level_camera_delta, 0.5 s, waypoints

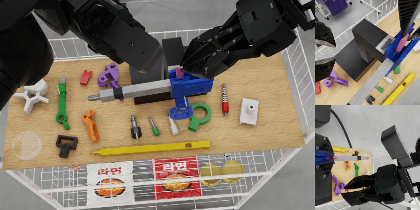R 51 516 317, -75 64 -14, -16 3 99, 5. L -49 587 404, 28 91 32, -59 42 -69, 20. Camera 774, 0 90 43, 100 0 0

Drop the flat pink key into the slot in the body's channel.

R501514501498501501495 L500500500500500500501
